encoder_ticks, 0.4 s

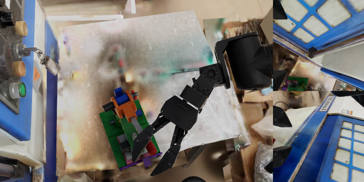R joints 6 -97 21 -136 -57 -12 44, 245 -70 247, -14 92 -37, 99 15 1, 46. L joints 136 39 -172 -118 -164 69 48, 265 234 528, 54 -9 -84, -16 -99 0, 108. Camera 169 35 1039, 26 -26 -93, -71 -71 0
2119,950,2284,496,1396,1916,2545,46,3597,2488,94,701,183,2833,2594,108

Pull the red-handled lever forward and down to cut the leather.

2124,953,2285,496,1403,1922,2545,44,3597,2488,94,701,183,2833,2594,108
